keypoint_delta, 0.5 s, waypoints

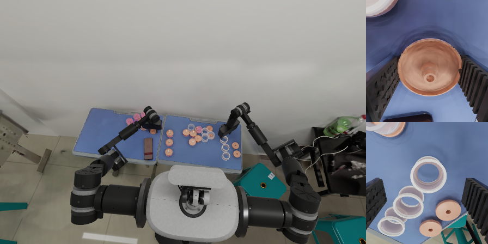R 316 1210 595, 0 100 0, 83 0 56, 69. L -205 1288 668, 0 100 1, 99 0 -11, 50. Camera 1301, 1 87 50, 100 -1 0

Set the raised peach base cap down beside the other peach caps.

R492487498493500497501501502 L500482500494500500506500498
